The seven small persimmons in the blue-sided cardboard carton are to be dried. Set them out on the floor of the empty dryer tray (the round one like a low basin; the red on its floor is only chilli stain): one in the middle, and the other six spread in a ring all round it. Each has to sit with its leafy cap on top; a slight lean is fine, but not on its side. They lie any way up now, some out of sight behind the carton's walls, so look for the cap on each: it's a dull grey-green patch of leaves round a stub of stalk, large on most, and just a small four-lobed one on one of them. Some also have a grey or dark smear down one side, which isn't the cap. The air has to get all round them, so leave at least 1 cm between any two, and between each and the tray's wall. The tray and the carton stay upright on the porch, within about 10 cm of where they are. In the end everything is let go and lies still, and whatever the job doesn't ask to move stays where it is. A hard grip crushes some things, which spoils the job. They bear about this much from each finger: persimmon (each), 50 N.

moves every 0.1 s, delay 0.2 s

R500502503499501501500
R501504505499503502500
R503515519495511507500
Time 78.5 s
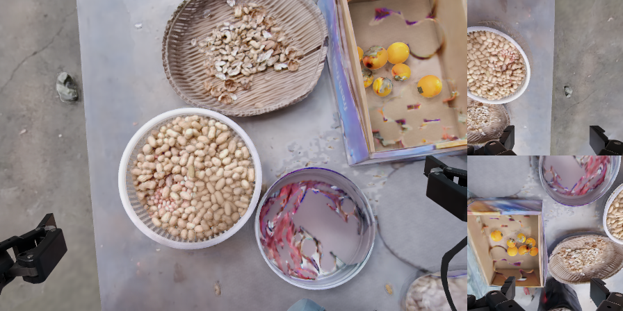C581 R574615267495586551401501489087 L440623248494589545401500488088

R506525532491519512500
R509540551485530518500
R511552566481540522500
R513562578477548524500
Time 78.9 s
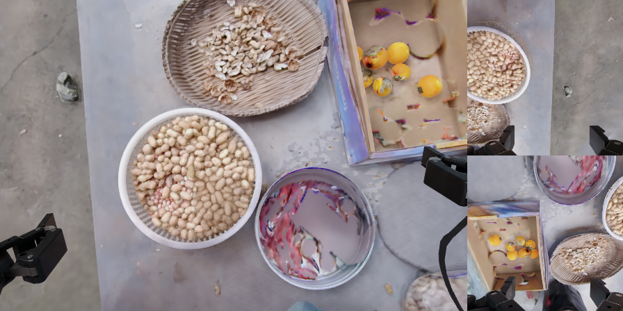C581 R575620272494588547400494499087 L440623248494589545401500488088

R514568585475553525500
R514571589473557523489
R514573591472558521489
R515574592471560518480
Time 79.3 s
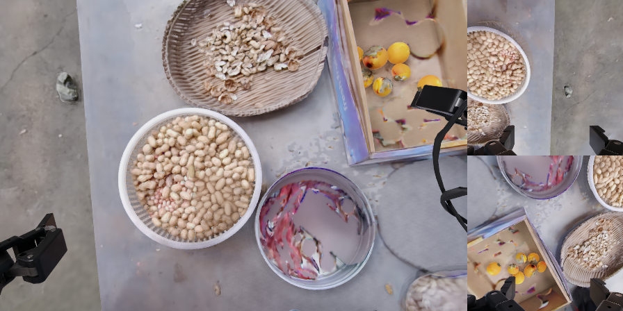C581 R578634291491594532412477541087 L440623248494589545401500488088

R515576592470560516480
R514581590470560512481
R514586589470559510483
R512596584471557507491
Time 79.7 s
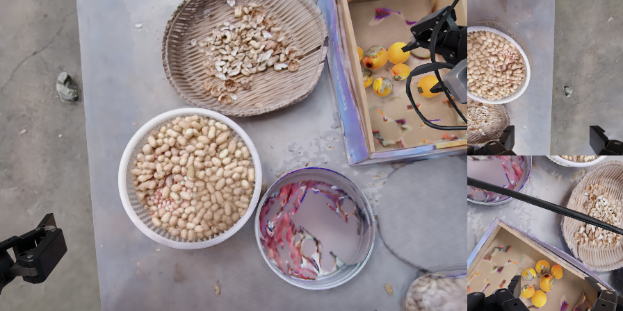C581 R582651313487598514447481583069 L440623248494589545401500488088

R510604579471554504492
R507605569474549502500
R504602561476544500500
R502582545481533499500
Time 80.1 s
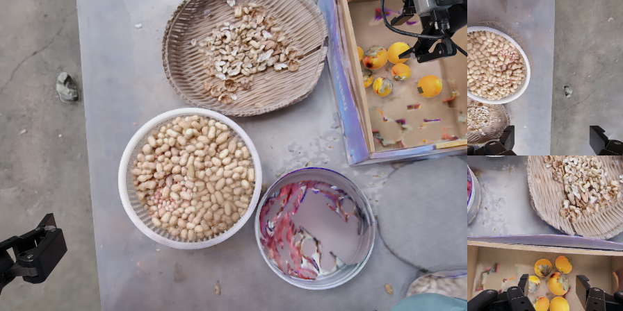C581 R586674333483598497492502600060 L440623248494589545401500488088

R501561532486524499500
R500539519491515499500
R500523510495508500500
R499512505498504500500
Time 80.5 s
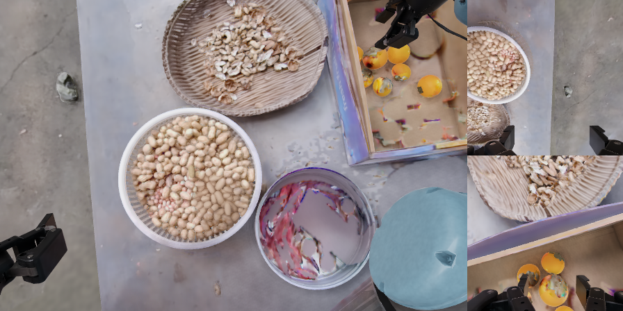C581 R586692344481597487518517597060 L440623248494589545401500488088

R499506502
R499503501
R499502501
R499502501
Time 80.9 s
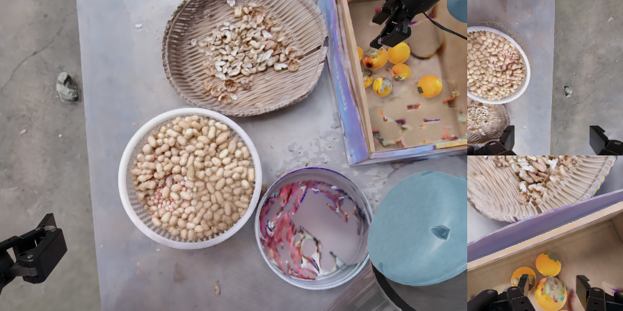C581 R586695345481597485522519596060 L440623248494589545401500488088

hold
hold
hold
hold
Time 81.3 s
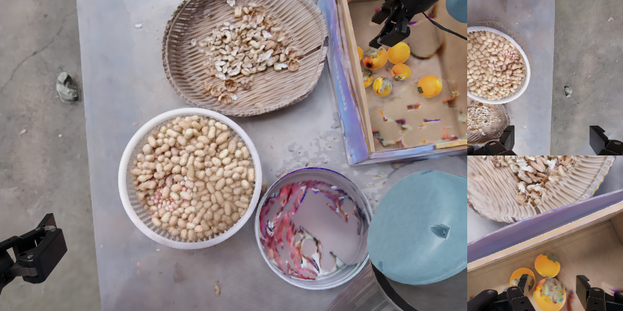C581 R586696345481597486522519596060 L440623248494589545401500488088

hold
R500503499
R499506498
R496524494
R492541491
R489556488
R487566487
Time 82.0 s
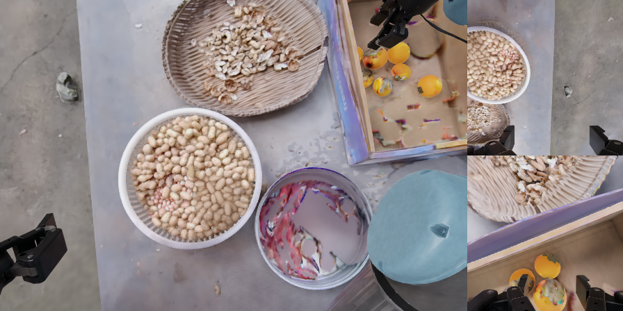C581 R585699344481597486522519596060 L440623248494589545401500488088

R489556488
R492545491
R495529494
R497517496
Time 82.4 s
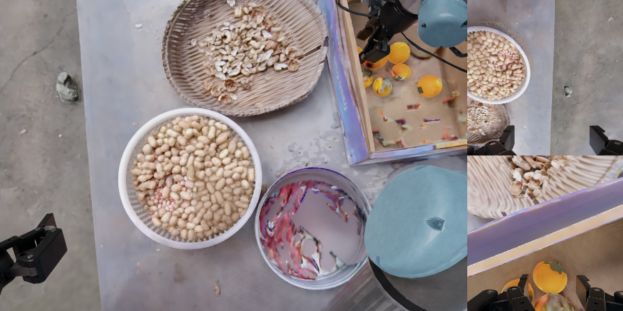C581 R583713342481597486522519596060 L440623248494589545401500488088

R498508498499500500460
R499504499499500500460
R500501499500500500460
R500499499
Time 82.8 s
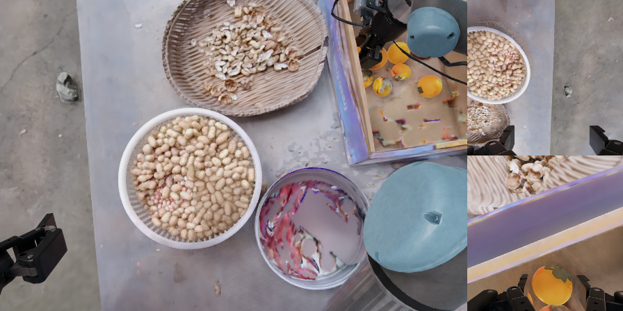C581 R582717341481597485521519596060 L440623248494589545401500488088

R500498500500500500460
R500498500500500500460
R500498500500500500460
R500498500500500500460
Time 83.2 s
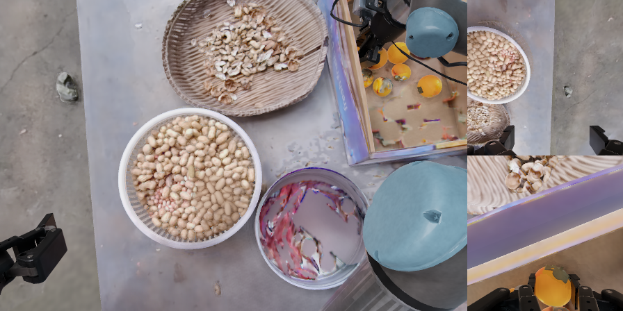C581 R582717341481597485521519596041 L440623248494589545401500488088

R500498500
R501498500
R501498501
R501498501
R501498501
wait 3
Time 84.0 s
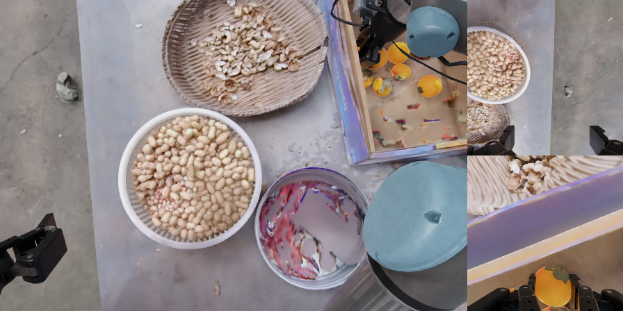C581 R582717341481597485521519596041 L440623248494589545401500488088

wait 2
R501496500
R501492501
R504471503
R507452506
R508425505
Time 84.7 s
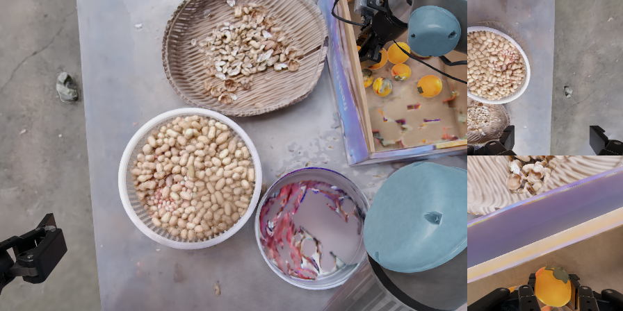C581 R582715341481597485521519596041 L440623248494589545401500488088

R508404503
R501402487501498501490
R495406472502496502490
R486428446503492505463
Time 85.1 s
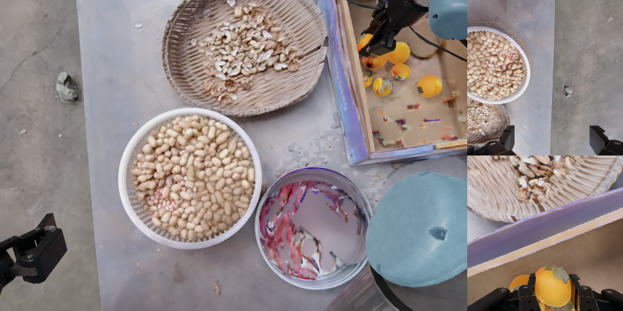C581 R584697342481597485521519596037 L440623248494589545401500488088

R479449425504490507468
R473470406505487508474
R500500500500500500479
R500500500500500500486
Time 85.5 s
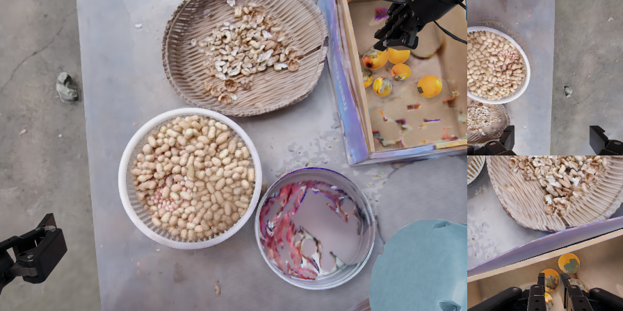C581 R581680329478597486514517598015 L440623248494589545401500488088

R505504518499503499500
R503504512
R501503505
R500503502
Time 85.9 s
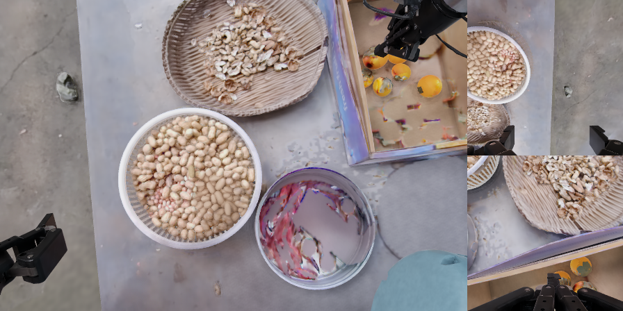C581 R581679328478597487514516598000 L440623248494589545401500488088

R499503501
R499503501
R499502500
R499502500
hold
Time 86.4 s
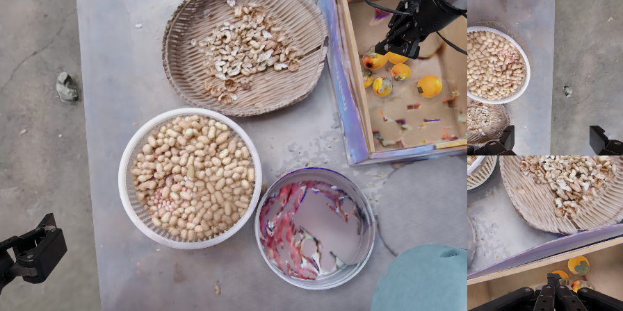C581 R581679329477597487515517598000 L440623248494589545401500488088

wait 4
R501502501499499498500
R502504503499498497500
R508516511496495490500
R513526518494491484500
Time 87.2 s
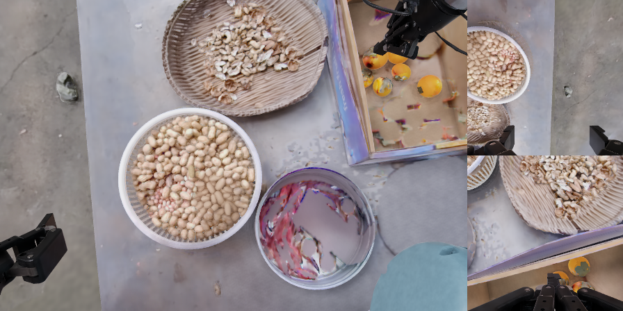C581 R581680329478597486514517597000 L440623248494589545401500488088

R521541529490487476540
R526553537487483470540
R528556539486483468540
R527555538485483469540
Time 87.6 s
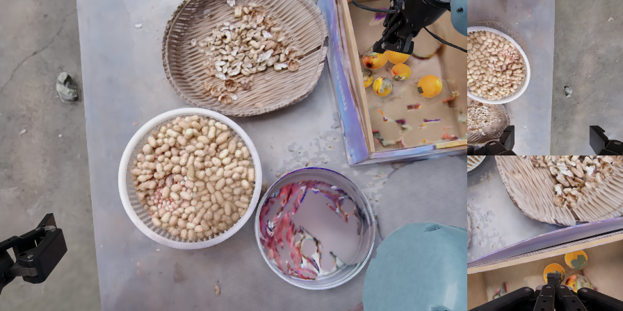C581 R584687333493598479509521597000 L440623248494589545401500488088

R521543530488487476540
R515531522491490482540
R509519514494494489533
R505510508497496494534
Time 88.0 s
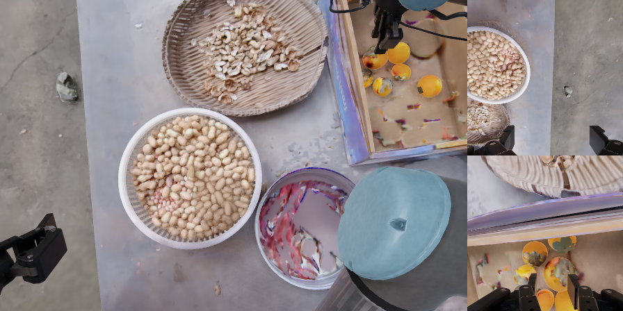C581 R590700342519593469503531595040 L440623248494589545401500488088

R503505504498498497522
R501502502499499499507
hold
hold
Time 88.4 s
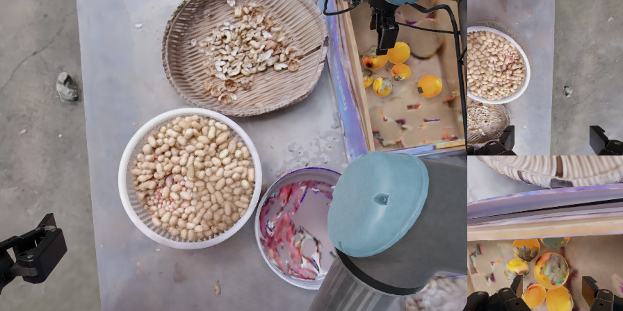C581 R592702344525591467502534594073 L440623248494589545401500488088

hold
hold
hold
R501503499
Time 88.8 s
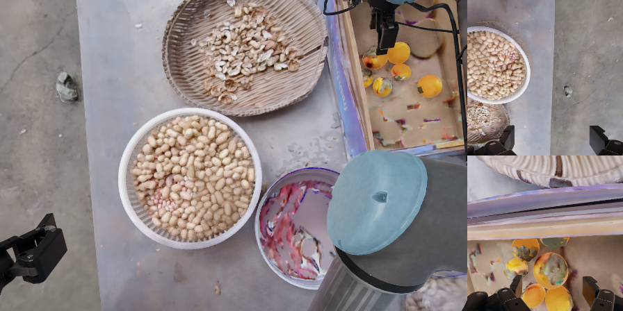C581 R592702344525591467501534594073 L440623248494589545401500488088

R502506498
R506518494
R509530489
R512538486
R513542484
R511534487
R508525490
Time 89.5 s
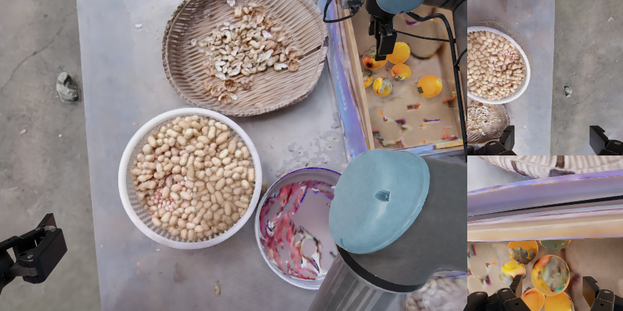C581 R594710341525591467501534594073 L440623248494589545401500488088

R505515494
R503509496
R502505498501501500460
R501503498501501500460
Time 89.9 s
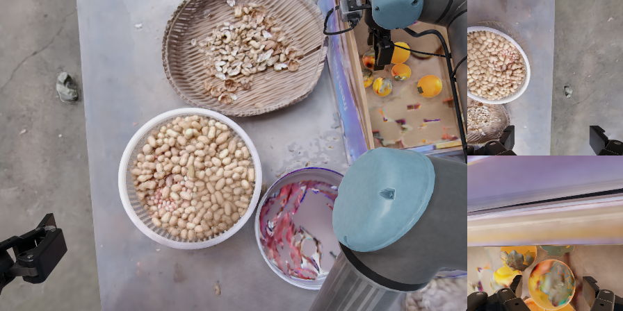C581 R595715339525591467501534594073 L440623248494589545401500488088

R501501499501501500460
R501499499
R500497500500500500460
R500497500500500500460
